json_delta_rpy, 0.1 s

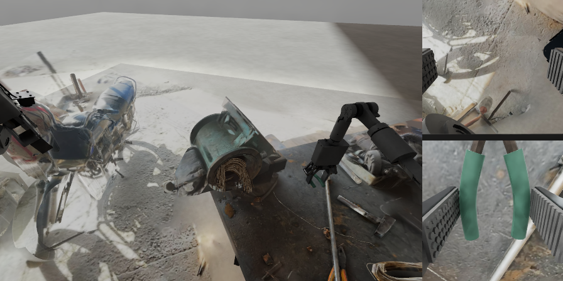R 616 -436 61, 0 0 -100, 7 -100 0, 55. L 439 403 409, 28 -2 -96, -66 -73 -18, 81. Base. Camera 58 -1 698, 79 0 -61, 0 -100 0

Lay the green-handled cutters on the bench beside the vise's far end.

{"right": {"position": {"x": 3.1, "y": -0.2, "z": -1.5}, "grip": 0.17}}
